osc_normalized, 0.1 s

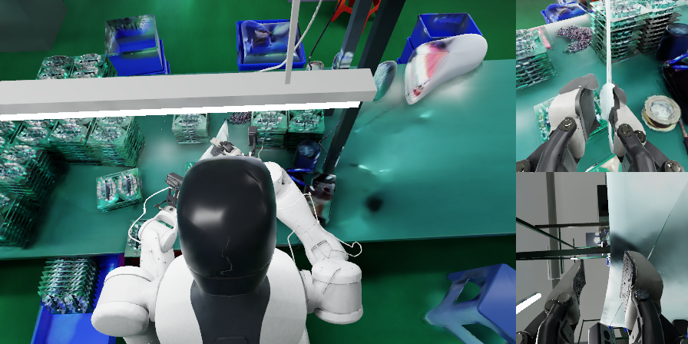R 509 67 350, 68 73 -9, -6 -7 -100, 35. L 428 127 250, 86 -51 -8, -51 -86 0, 7. Camera -111 -48 1216, 50 -3 -87, -5 -100 0

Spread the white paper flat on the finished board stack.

[-0.017, -0.031, 0.007, 0.000, 0.000, 0.000, 0.28, 0.006, 0.026, 0.000, 0.038, 0.001, 0.000, 1.00]
